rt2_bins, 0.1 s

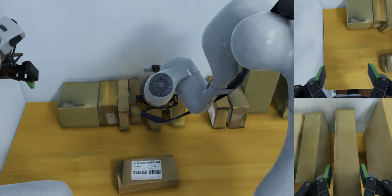R 589 -27 101, 67 0 -74, 0 -100 0, 60. L 350 367 381, 46 0 -89, 2 -100 1, 88. Camera -330 53 892, 77 -4 -64, -6 -100 0

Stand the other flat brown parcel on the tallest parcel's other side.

0 126 128 136 128 135 128 81 128 128 128 128 128 128 3
